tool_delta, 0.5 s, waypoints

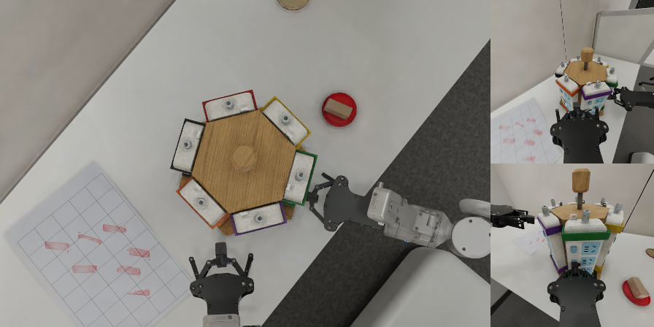R 96 851 27, -93 26 25, 26 0 96, 0. L -35 775 -56, -6 35 94, 100 0 6, 0. Camera 951, 0 100 9, 100 0 0

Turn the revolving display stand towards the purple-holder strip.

R499497492500500500500 L511511521500501501500
